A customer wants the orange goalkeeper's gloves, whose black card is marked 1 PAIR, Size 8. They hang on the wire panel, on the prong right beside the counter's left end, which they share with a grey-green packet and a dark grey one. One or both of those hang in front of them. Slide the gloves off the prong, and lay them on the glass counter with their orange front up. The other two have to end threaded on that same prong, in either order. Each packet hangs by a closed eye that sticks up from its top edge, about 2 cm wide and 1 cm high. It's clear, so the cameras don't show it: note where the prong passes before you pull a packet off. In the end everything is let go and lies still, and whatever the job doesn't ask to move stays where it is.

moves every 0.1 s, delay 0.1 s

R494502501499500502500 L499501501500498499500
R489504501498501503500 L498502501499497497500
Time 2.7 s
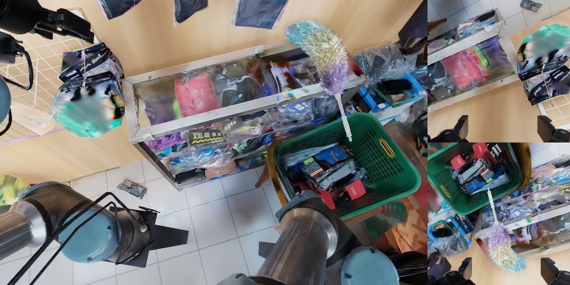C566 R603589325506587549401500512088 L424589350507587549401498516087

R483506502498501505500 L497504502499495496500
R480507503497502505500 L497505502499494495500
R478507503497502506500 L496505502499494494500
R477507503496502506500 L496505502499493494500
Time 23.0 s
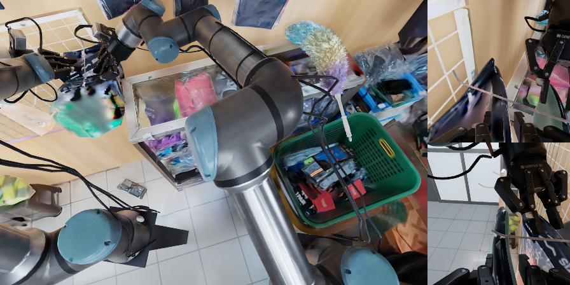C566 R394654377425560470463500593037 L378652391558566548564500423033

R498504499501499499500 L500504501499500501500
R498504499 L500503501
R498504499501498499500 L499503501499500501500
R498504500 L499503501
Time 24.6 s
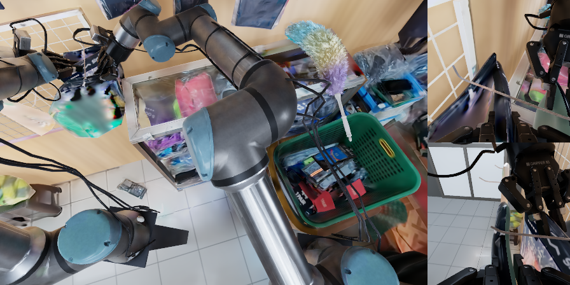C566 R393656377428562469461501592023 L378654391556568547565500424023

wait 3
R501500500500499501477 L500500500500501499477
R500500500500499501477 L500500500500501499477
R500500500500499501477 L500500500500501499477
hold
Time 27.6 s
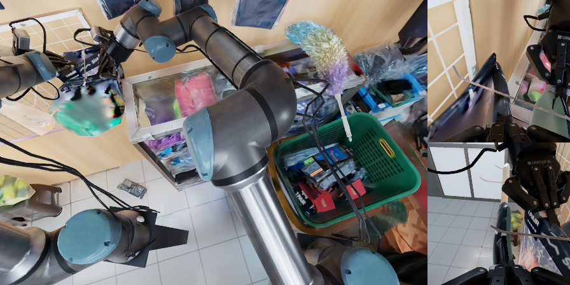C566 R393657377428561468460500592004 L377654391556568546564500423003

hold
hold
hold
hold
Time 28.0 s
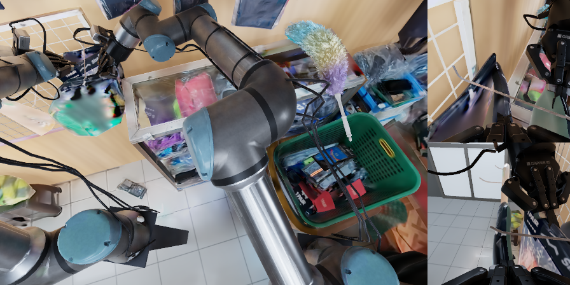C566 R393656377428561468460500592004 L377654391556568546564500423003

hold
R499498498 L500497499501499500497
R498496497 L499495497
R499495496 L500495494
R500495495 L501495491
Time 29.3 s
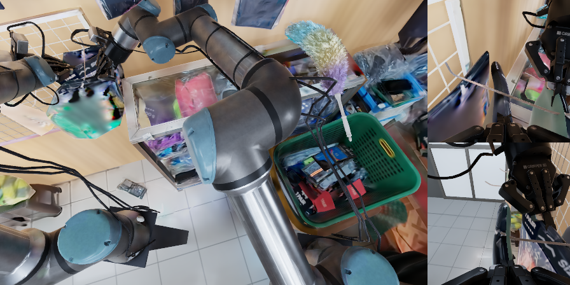C566 R393654373428561468460501592004 L378653387556568547565500424003

R503495489 L504498488
R504496487 L504498487
R503496484 L504497489
R503496481 L503497491
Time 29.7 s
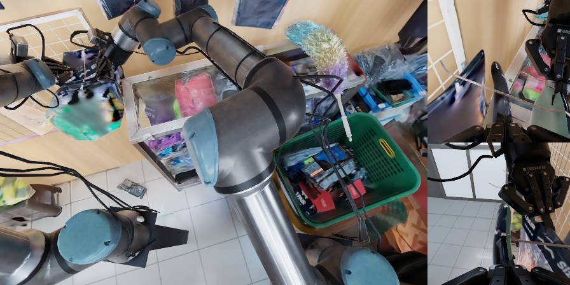C566 R394654371428561468460501592004 L379653384556568547565500424003

R502495478 L503498494
R502495477 L502498495
R502495476 L502498496
R502495475 L502498496
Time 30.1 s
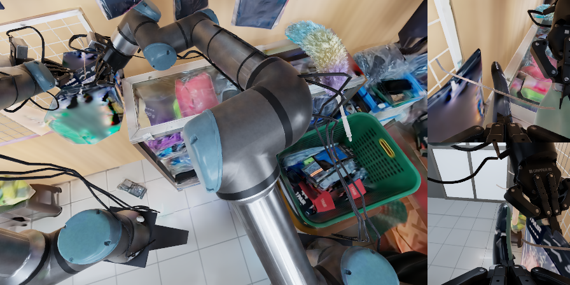C566 R394653365428561468460501592004 L379653382556568547565500424003

R502495475 L502498496
R502496478 L502498497
R504494479500500501497 L503498493
R506492480499499503497 L504498489
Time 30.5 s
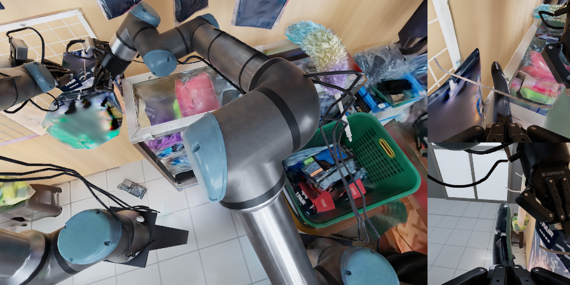C566 R395652359428561468460501592004 L380653381556568547565500424003

R509491480499499504497 L505498485
R510489480498498505497 L506498482
R511488480498498506497 L507497481
R512488480497498506497 L507498480
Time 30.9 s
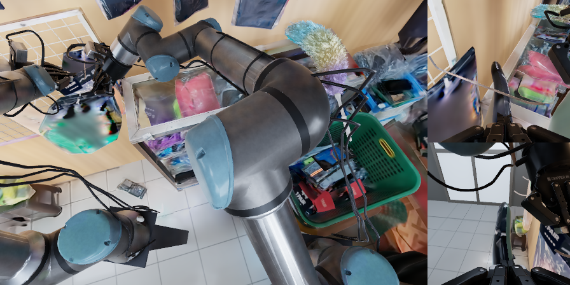C566 R396651355427559466459501591004 L380653378556568547565500424003

R512488480497498507497 L507498480
R512489480497498506497 L507498480
R512488481497498506497 L505497485
R513488481498498505497 L504497489
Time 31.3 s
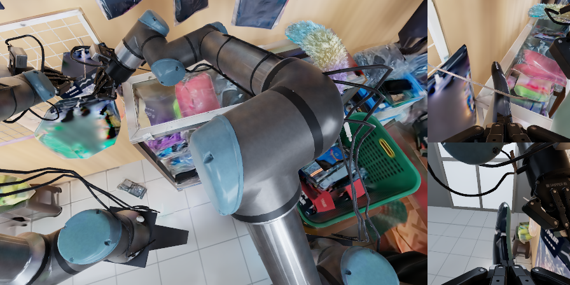C566 R399649350424554463457502590004 L382653373556568547565500424003

R514488482498498505497 L503497493
R515488482498499504497 L503498495
R515488482498499504497 L502498496
R515488482498499504497 L502498496
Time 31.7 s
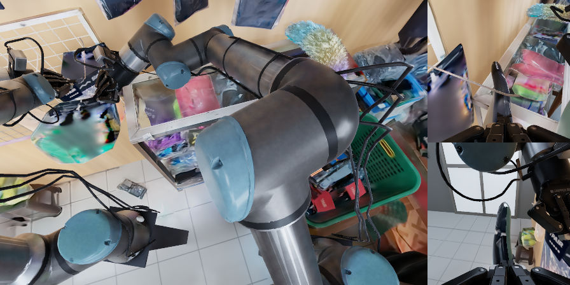C566 R402646346423551461456502590004 L382653371556568547565500424003

R515487482498499504497 L502498497
R514488482499499504497 L502498497
R515488483499499503497 L502498497
R516489484 L502498497
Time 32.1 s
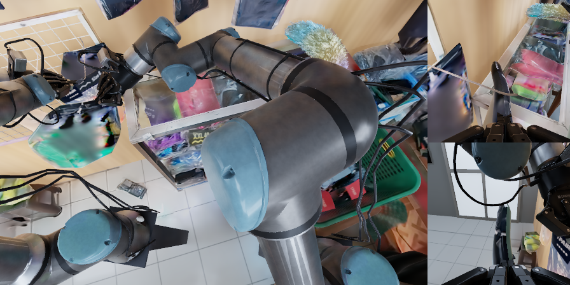C566 R405644341422547459455502589004 L382653371556568547565500424003

R517489484 L502498497
R518489484 L502498497
R519489484 L502498497
R519489484 L502497497
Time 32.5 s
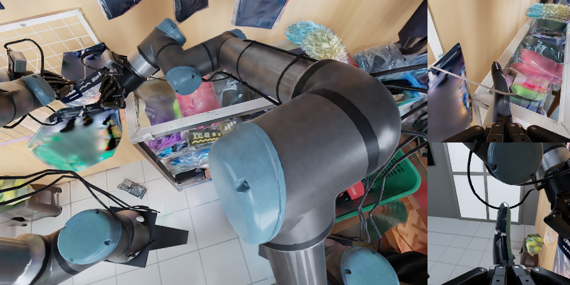C566 R409642337421546459455502589004 L383653370556568547565500424002

R519489485 L502497497
R518490485 L502497497
R519491486 L502497497
R519491486500501499497 L502497497
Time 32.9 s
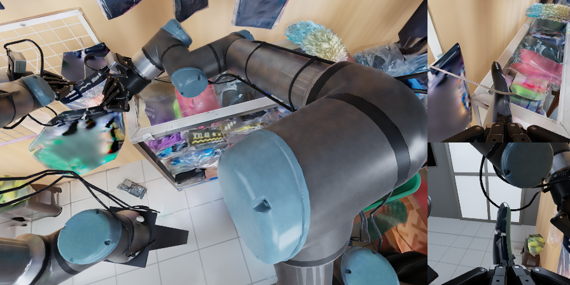C566 R413640334421546459455502589004 L383653369556568547565500424002

R520492486 L502497497
R521492486 L502497497
R521493487 L502497497
R522493487501500498497 L502497497
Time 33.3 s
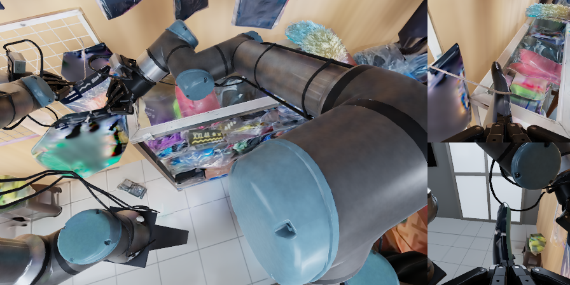C566 R417638330421547459455502589004 L383653369556568547565500424002

R522493487 L502497497
R521494487 L502497497
R521494487501501498497 L502497497
R521495487 L502497497
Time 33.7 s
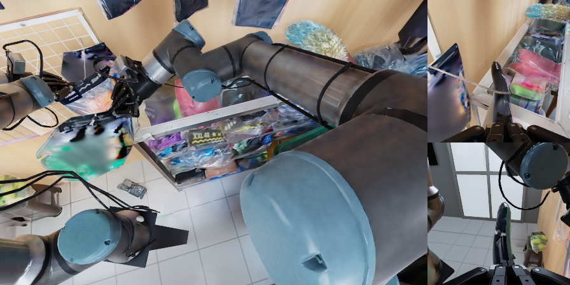C566 R422636327422548459455503589004 L383652368556568547565500424002

R522496487 L502497497
R522496487 L502497497
R522496487501501498497 L502496497
R522496487 L502496497
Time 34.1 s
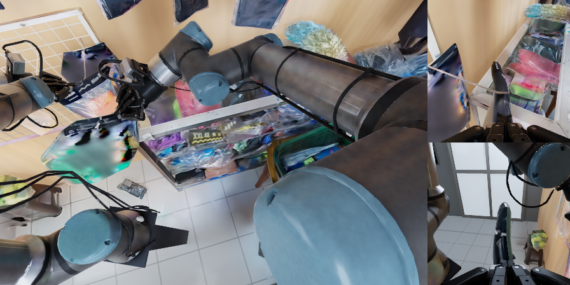C566 R427635324422549460456503590004 L383652367556568547565500424002

R522496487 L502496497
R522497487 L502496497
R522497487501501499497 L502497497
R522498487 L502497497
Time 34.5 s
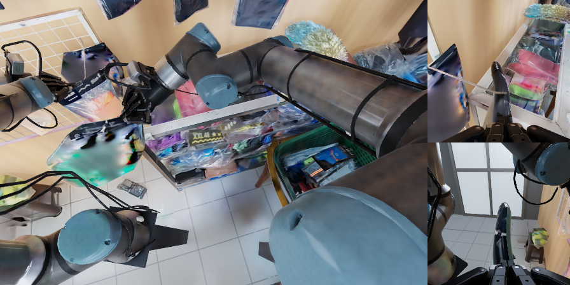C566 R432635321423550461456503590004 L383651367556568547565500424002

R522498487501502499497 L502497497
R522498487 L502496497
R522498487501502499497 L502496498
R522498486 L502496498
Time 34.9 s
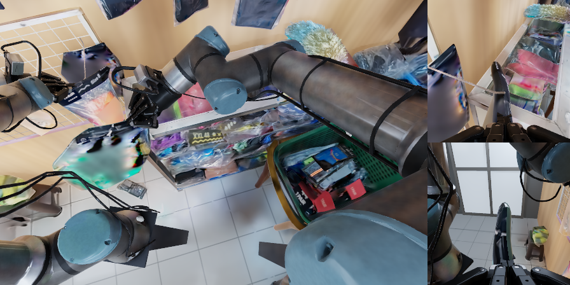C566 R437634318423551462457503590004 L384651366556568547565500424002

R522498486501502499497 L502496497
R521498486 L502497497
R521498487501502498497 L502497497
R521498487501503498497 L502497497
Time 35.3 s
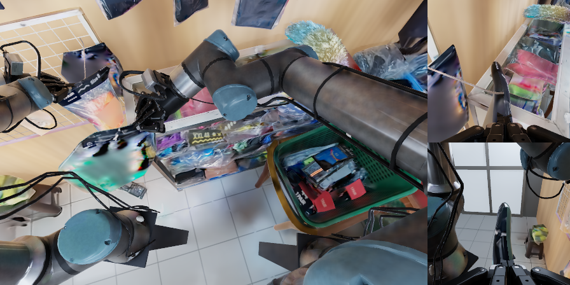C566 R442634314423552463459503591004 L384651366556568547565500424002

R522498486501503498497 L502498497
R522498486501503498497 L502498497
R522498486502503498497 L502498497
R522498486502503498497 L502498497
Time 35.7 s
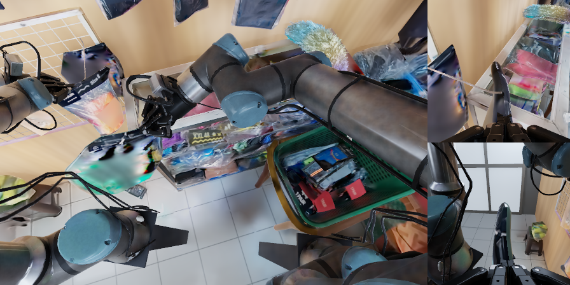C566 R447633311423553465461503592004 L384651365556568547565500424002

R522498486502503498497 L502498497
R521498487502503498497 L502498497
R521498487502503498497 L503498497
R521498487502503498497 L503498497
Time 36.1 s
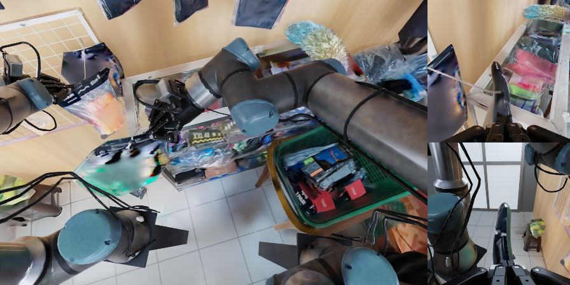C566 R451633308423555468463502593004 L384651365556568547565500424002

R521498487501503498497 L503498497
R522499486501503498497 L502498496
R522499486501503498497 L502498496
R522499486502503498497 L502498496
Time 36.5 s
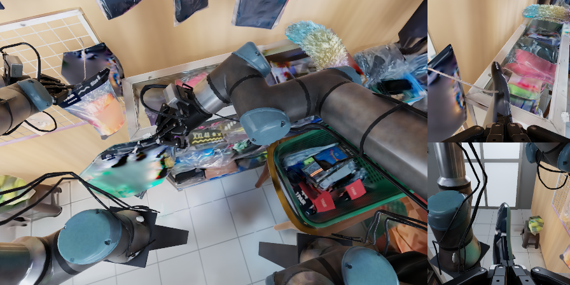C566 R457632305423556471466502594004 L384650364556568547565500424002

R522499486502503498497 L502498496
R521498487502503498497 L502498496
R516499490501502498497 L502499497
R515499490501502498497 L502497495
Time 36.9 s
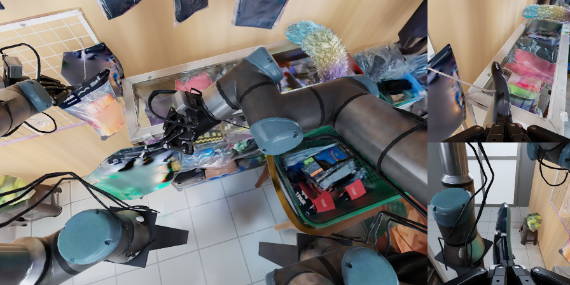C566 R461632302423558473468501595004 L384650363556568547565500424002

R514500491 L502495493
R514500490501502499497 L502493491
R514500490 L502493490
R513500491501502499497 L502493489
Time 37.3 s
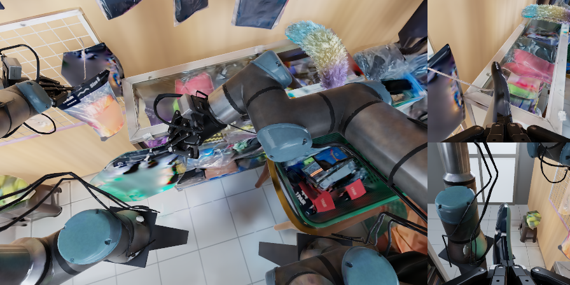C566 R465632299423559474469501595004 L385650361556568547565500424002

R512500492 L502493490
R511500492501502499497 L502493491
R510500493 L502494491
R509500493 L502494492
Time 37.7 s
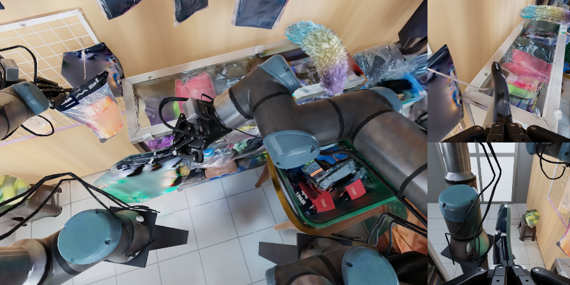C566 R467632298423560476471501596004 L385649359556568547565500424002

R508500494501501499497 L501495493
R508500495 L501495494
R507500495 L501495494
R507500496 L501496495
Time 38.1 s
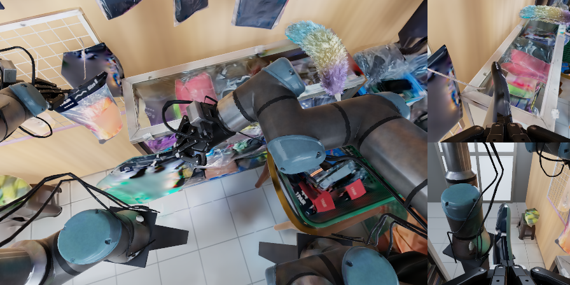C566 R469631296424560477471501596003 L385648358556568547565500424002

R506500496501501499497 L502496495
R505501496 L502496496
R505501496 L502496496
R505501497 L502496497
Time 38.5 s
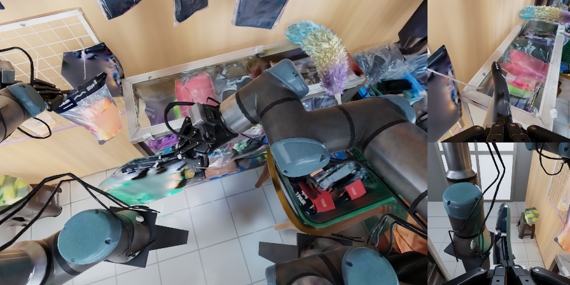C566 R470631295424561477472501596003 L385647356556568547565500424002

R504500497 L501497497
R504500497 L501497497
R504500497 L501497497
R504501497 L501497497
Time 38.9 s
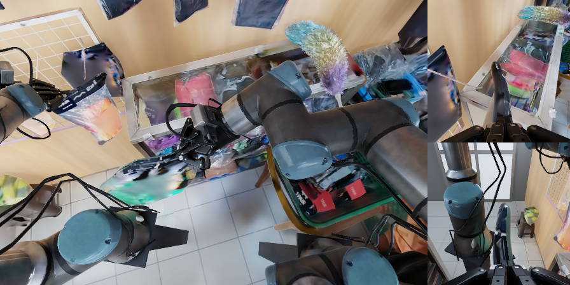C566 R471631295424561478472500596003 L385647356556568547565500424002

R504501497501501500497 L501497496
R504501497 L502497496
R505501497 L502497496
R504500498 L502497497
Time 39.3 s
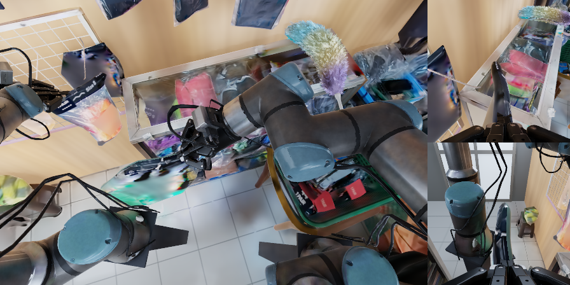C566 R472631294424561478473500596003 L385646355556568547565500424002

R503500498 L501497498
R503500498 L501497499
R502501499 L501498499
L501498499
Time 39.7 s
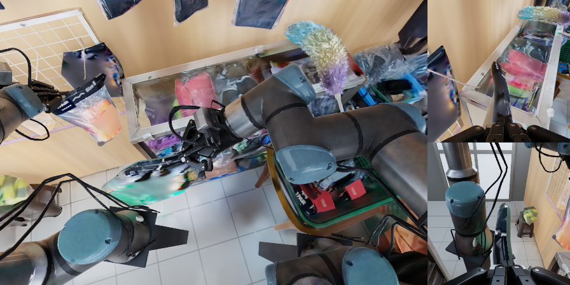C566 R472631294424561479473500596003 L385646354556568547565500424002

hold
hold
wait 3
L498495499496500498497
L495490497491499496497
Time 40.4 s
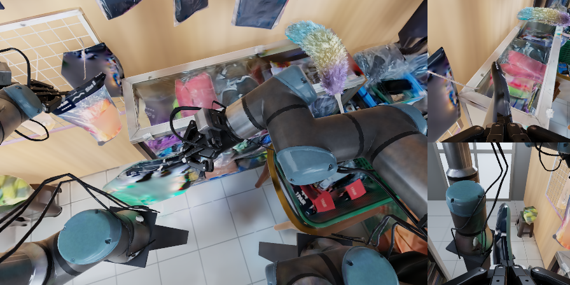C566 R473632294424561479473500596003 L385646354556568547565500424002

L493484496487498494497
L493485497488498495497
L494483495488498494497
L495481494488498494497
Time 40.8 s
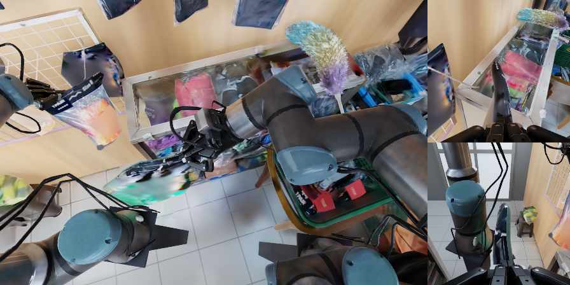C566 R473632294424561479473499596003 L384643353558569542565491425002

L496479492487498493497
L496478492487498493497
L497477491487497492497
L498477491487496492497
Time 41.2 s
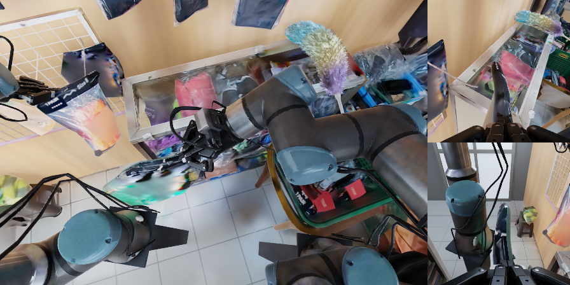C566 R473632294424561479473499596003 L383638351562570535565478428002

L499476491487496491497
L500476491488495491497
L500480493490496493497
L501480494490495492497
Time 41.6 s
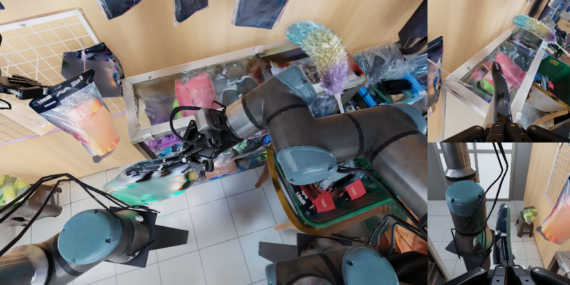C566 R473632294424561479473500596003 L383632349566569530566466433002

L502480496490494491497
L502478496490493490497
L502481497491493490497
L503480500491491488497
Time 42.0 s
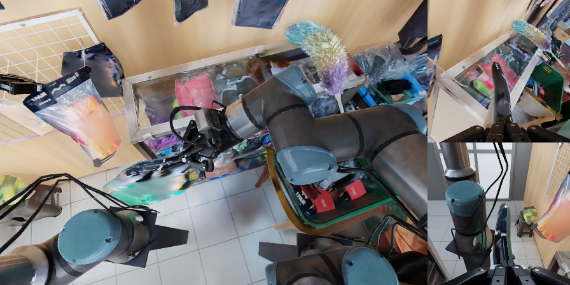C566 R473632294424561479473500596003 L383628348569567528566458438002

L504479503490488486497
L504482504491489487497
L504484509491487484497
L505485513492485482497
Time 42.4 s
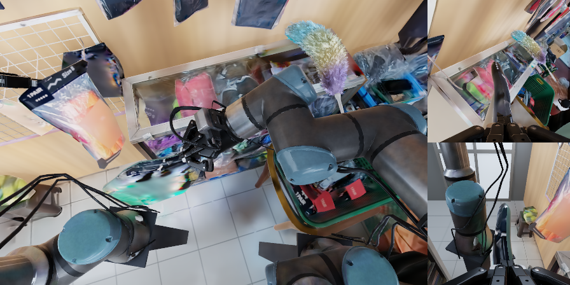C566 R473632294424561479473500596003 L384623348574561529566445449002

L506487517492484479497
L508489520493483477497
L506493517495486481497
L508495518496487480497
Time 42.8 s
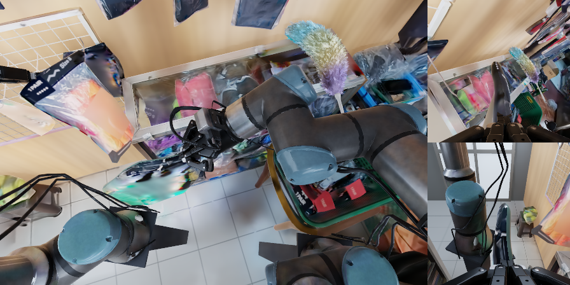C566 R473632294424561479473500596003 L386620352578551535562433460002

L509496518496488479497
L507497515497490483497
L509497515497491480497
L511497516497491478497
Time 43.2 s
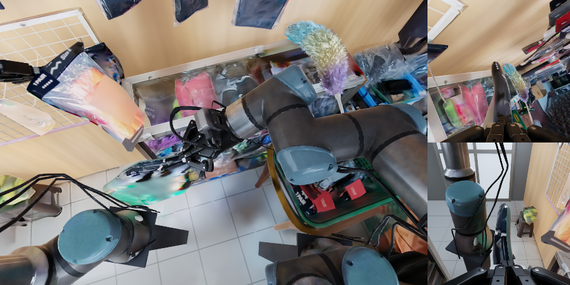C566 R473632294424561479473500596003 L388618356582538542553421469002

L509498513497493482497
L511498514497493479497
L513498515497493477497
L511498512498495481497
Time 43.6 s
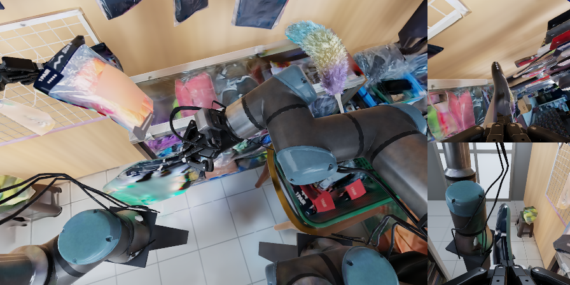C566 R473632294424561479473500596003 L391618359585525547541413474002

L512499513497495479497
L513499514496495478497
L511500512497495481497
L512502514496495481497
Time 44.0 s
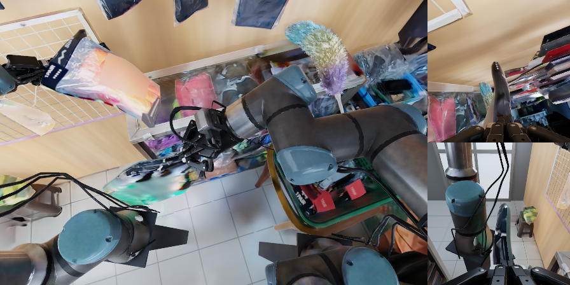C566 R473632294424561479473500596003 L393617362586513550528407477002

L512504515495494482497
L513506516494494481497
L511506514495495485497
L512509513494494488497
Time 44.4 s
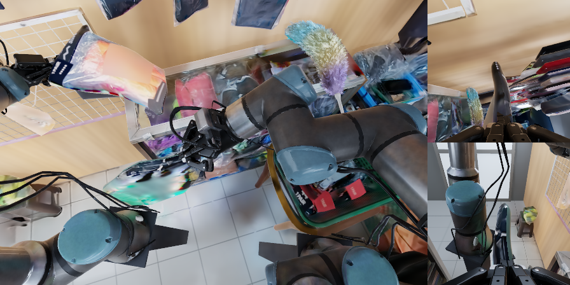C566 R473632294424561479473500596003 L396618365585501553513403481002

L513511512494493491497
L514513512493493492497
L516514512492492493497
L516516512492492493497
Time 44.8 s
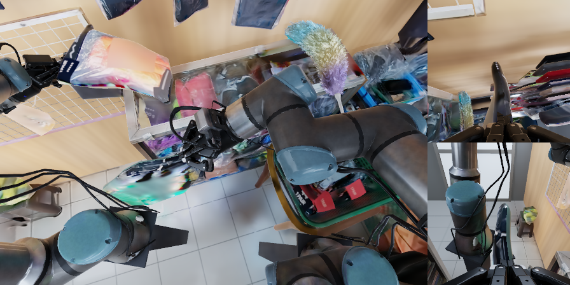C566 R473632294424561479473500596003 L400620368582496558504401486002

L513513510494494494497
L512515507494495496497
L512517505494495498497
L513519504494495499497
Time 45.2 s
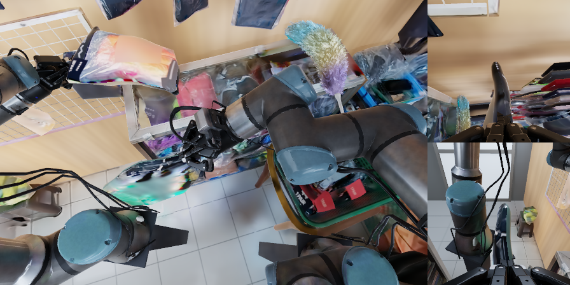C566 R473632294424561479473500596003 L403623370578495562500400492002

L514520503494495500497
L514521503494495500497
L514522502493495500497
L514522502493495500497
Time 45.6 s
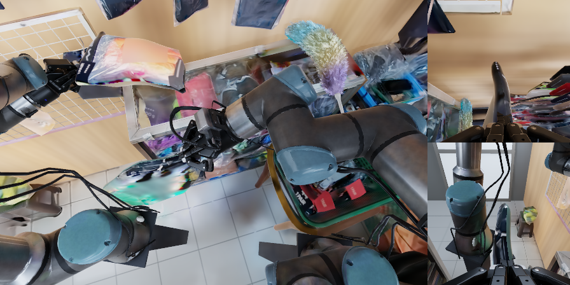C566 R473632294424561479473500596003 L406628371575498566501400497002

L513521502494496500497
L512521501494496500497
L512521501495496501497
L512522501495496501497
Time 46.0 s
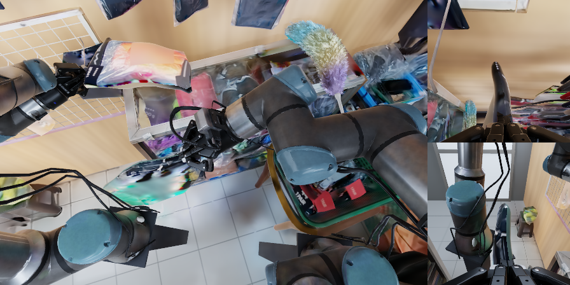C566 R473632294424561479473500596003 L409632371573501568501400501002

L512523500495496501497
L511523500495496502497
L511524500495496502497
L511523500494496502497
